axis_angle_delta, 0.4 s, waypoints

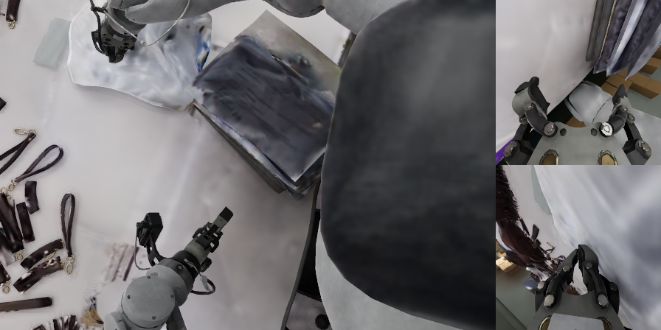R 663 -296 95, 50 17 -85, -80 -28 -52, 0. L 290 42 134, -24 -63 -74, -26 -69 67, 120. Camera 217 62 944, 6 -21 -98, -96 -27 0

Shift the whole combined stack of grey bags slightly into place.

right position: -1.4 -0.3 0.2; rotation: 0.92 -0.29 0.28 0.5
left position: 0.0 0.0 0.0; gripper: 12.1
